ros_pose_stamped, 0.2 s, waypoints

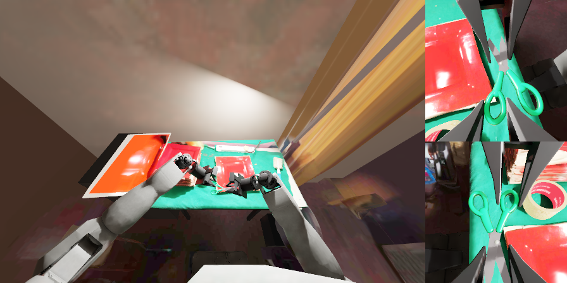R 411 -18 118, 9 76 -65, 99 -12 -1, 27. L 437 54 125, -20 -68 -71, -96 28 0, 26. Base. Camera 159 59 742, 69 0 -72, 0 -100 -1
right_pose: {position: {x: 0.4106, y: -0.0177, z: 0.1180}, orientation: {x: -0.680, y: -0.602, z: -0.312, w: 0.280}}
right_gripper: {position: 0.0265}
left_pose: {position: {x: 0.4369, y: 0.0543, z: 0.1252}, orientation: {x: 0.555, y: -0.738, z: 0.230, w: 0.306}}
left_gripper: {position: 0.0263}
base: {forward: 0.0000, left: 0.0000, turn_left: 0.000}

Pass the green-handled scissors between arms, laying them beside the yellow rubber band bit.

right_pose: {position: {x: 0.4107, y: -0.0179, z: 0.1180}, orientation: {x: -0.680, y: -0.601, z: -0.313, w: 0.280}}
right_gripper: {position: 0.0157}
left_pose: {position: {x: 0.4370, y: 0.0541, z: 0.1251}, orientation: {x: 0.556, y: -0.738, z: 0.230, w: 0.306}}
left_gripper: {position: 0.0000}
